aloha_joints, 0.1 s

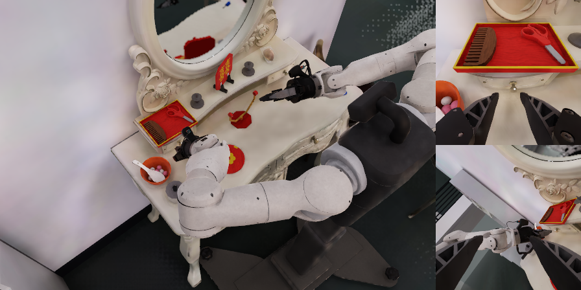R joints -13 -21 -17 -121 121 -7 30, 358 6 410, 32 94 9, 59 -12 -80, 74. L joints -14 -29 48 -109 -113 -1 35, 504 269 207, 71 -3 -70, -4 -100 1, 35. Camera -124 614 1357, 41 -33 -85, -63 -77 0
[-0.244, -0.505, 0.842, -1.900, -1.979, -0.026, 0.618, 0.42, -0.230, -0.367, -0.304, -2.111, 2.107, -0.114, 0.525, 0.90]

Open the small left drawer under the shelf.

[-0.230, -0.531, 0.830, -1.906, -1.999, -0.046, 0.652, 0.42, -0.230, -0.367, -0.304, -2.111, 2.107, -0.114, 0.525, 0.91]
